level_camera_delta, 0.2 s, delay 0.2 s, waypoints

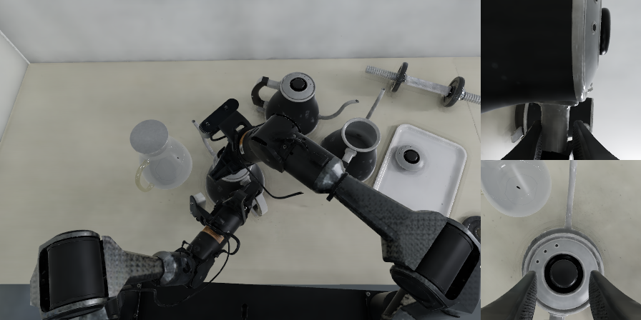R -36 628 290, -33 89 32, 71 1 71, 40. L 2 716 235, 56 25 79, 20 -97 16, 23. Camera 869, -3 92 40, 100 3 0

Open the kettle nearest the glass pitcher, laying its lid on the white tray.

R499508501501500500501 L500500500499499501477
